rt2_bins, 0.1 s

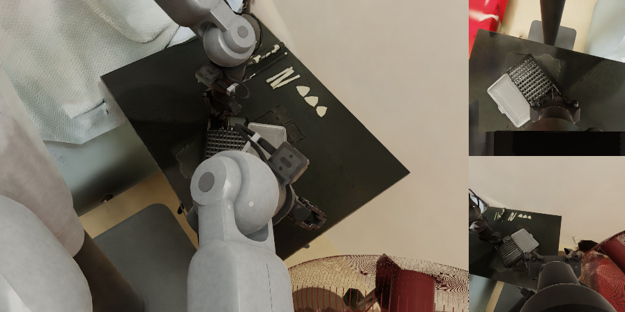R 407 -205 175, 53 10 -84, 18 -98 -1, 89. L 429 97 16, -12 1 -99, -24 97 4, 5. Camera 123 -398 850, 30 42 -86, 82 -57 1

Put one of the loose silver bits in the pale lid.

0 128 128 128 128 128 128 0 128 128 136 128 128 128 255
